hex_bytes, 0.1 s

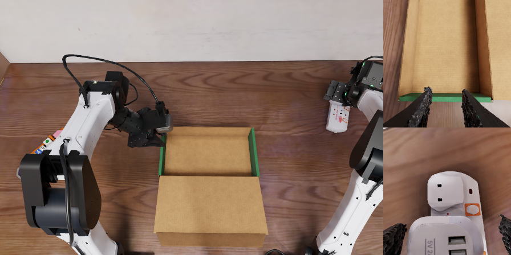R 533 763 566, 24 77 60, 92 1 -39, 92. L -93 669 345, 62 79 -1, -1 -1 -100, 30. Camera 818, -1 87 50, 100 1 0

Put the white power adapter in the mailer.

800800800800800800004800800800800800800ACB
